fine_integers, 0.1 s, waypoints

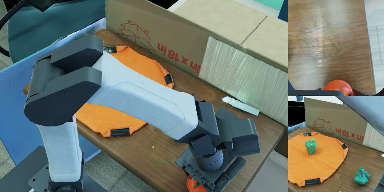R 206 -221 23, 34 -5 -94, -14 -99 0, 64. Camera -154 -346 759, 50 40 -77, 62 -78 0
20567,-22089,2324,30596,-2107,5364,6356

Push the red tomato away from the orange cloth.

20324,-21882,4546,30628,-2055,5320,7398
